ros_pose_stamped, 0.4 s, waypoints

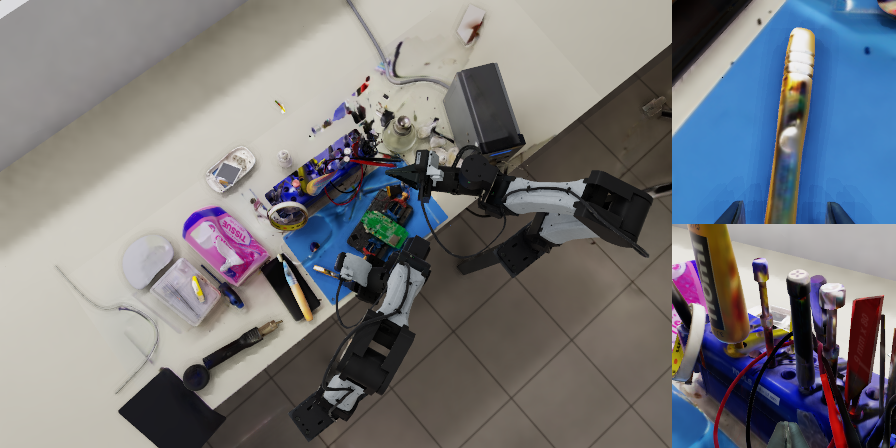R 318 -93 170, 72 69 -12, 69 -72 -1, 0. L 203 115 23, 48 48 -74, 60 -79 -12, 29. Camera 141 195 1373, 13 -10 -99, -61 -79 0
right_pose: {position: {x: 0.3180, y: -0.0934, z: 0.1697}, orientation: {x: -0.697, y: -0.278, z: -0.613, w: 0.248}}
right_gripper: {position: 0.0000}
left_pose: {position: {x: 0.2026, y: 0.1148, z: 0.0226}, orientation: {x: -0.890, y: -0.275, z: -0.321, w: 0.169}}
left_gripper: {position: 0.0288}

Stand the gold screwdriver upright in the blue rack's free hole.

right_pose: {position: {x: 0.3180, y: -0.0934, z: 0.1696}, orientation: {x: -0.697, y: -0.278, z: -0.613, w: 0.248}}
left_pose: {position: {x: 0.1995, y: 0.1151, z: 0.0512}, orientation: {x: -0.923, y: -0.177, z: -0.310, w: 0.145}}
left_gripper: {position: 0.0292}
